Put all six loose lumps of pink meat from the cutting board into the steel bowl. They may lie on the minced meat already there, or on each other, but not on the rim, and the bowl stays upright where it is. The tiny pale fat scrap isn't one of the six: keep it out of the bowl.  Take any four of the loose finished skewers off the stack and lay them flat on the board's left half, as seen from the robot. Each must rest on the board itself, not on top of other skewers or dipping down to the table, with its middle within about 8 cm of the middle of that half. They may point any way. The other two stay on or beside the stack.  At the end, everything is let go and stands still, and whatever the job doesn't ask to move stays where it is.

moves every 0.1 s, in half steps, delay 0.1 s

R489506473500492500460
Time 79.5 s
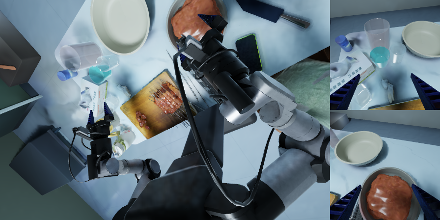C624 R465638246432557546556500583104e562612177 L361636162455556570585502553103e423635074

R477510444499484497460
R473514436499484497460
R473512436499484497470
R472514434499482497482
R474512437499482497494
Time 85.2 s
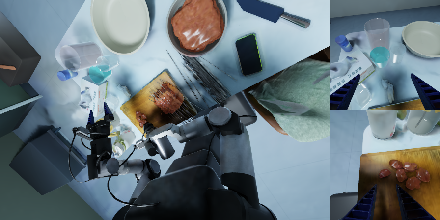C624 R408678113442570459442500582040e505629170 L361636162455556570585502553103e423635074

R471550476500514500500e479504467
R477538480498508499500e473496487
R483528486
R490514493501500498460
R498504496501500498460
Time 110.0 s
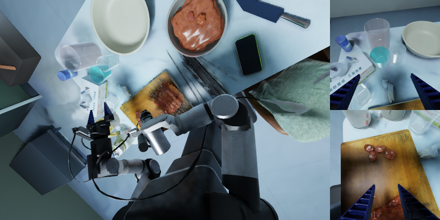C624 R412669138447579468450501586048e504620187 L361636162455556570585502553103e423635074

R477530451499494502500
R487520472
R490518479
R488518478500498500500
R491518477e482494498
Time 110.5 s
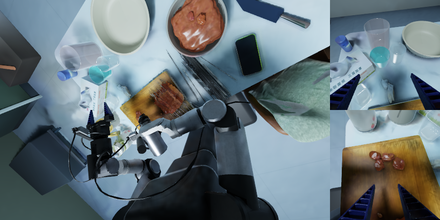C624 R407674129447578466447500585048e499622181 L361636162455556570585502553103e423635074

R492516483500496500500e483490503
R492512487
R493510488
R495508489
R497508491e489492505
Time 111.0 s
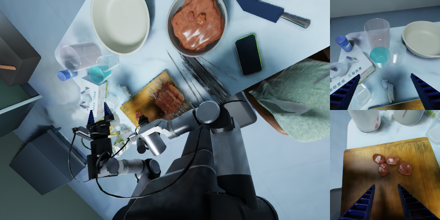C624 R405677125448578465445501584048e495621180 L361636162455556570585502553103e423635074

R497508491500498500500e487490508
R494508494
R497506498
hold
hold
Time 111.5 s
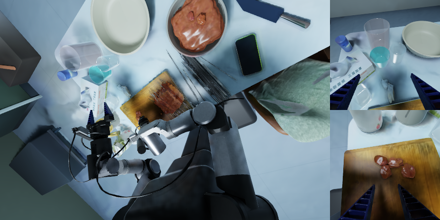C624 R404679123448578465445501583048e493621180 L361636162455556570585502553103e423635074

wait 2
R488518492501500503494
R478534483501500503495
R481540482
R481536485e474494485
R485528490e476490493
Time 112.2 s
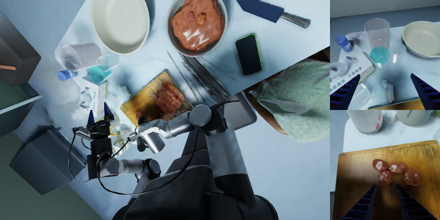C624 R400684120447577465444500583043e491621176 L361636162455556570585502553103e423635074

R488522492
R493512496499500497460
R498504499501500498460
R499502504500500500472
R502502501500500500476
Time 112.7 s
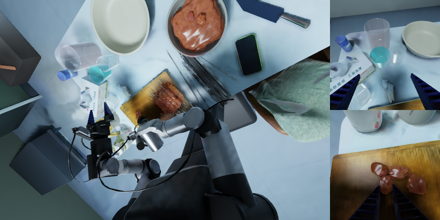C624 R397688118447577465444500583026e487620175 L361636162455556570585502553103e423635074

R502502501500500500476
R502502501499502497476
R508456510
R513408523
R501426513
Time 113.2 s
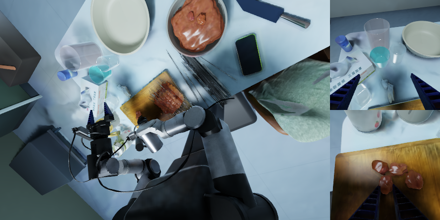C624 R399683120449578465445501584026e488619176 L361636162455556570585502553103e423635074

R497474501
hold
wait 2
R505492529500502500490
R510486557501506498490
R510482569503508499490
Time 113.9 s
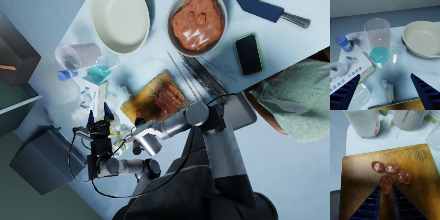C624 R400676125448578465446501584026e489617182 L361636162455556570585502553103e423635074

R511478563500508500490
R511480567501508498490
R510480564501506498490e520476539
R510480564501506498490e521476538
R511480567501508498490
